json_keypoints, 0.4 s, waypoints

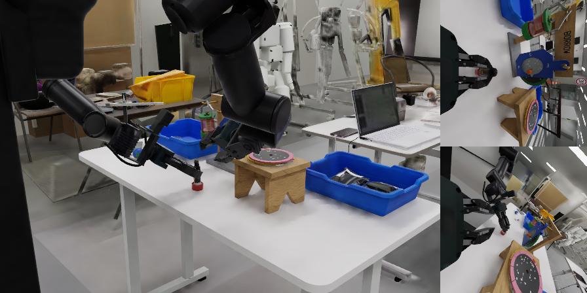R 289 -210 183, 21 87 -45, 59 -48 -65, 41. L 368 -41 54, 80 -21 -56, -25 -97 1, 20. Camera -436 -1059 540, 64 71 -30, 75 -67 -1
{"right": {"points": [263.9, -313.7, 237.1, 270.8, -195.0, 202.7, 307.0, -224.1, 163.4]}, "left": {"points": [272.1, -16.0, 121.4, 363.1, -60.8, 54.3, 373.1, -22.2, 53.8]}}

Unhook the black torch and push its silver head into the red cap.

{"right": {"points": [263.3, -314.2, 237.0, 270.6, -195.7, 202.4, 306.4, -224.5, 163.6]}, "left": {"points": [271.2, -15.3, 120.3, 359.8, -70.0, 53.4, 374.8, -11.7, 52.6]}}
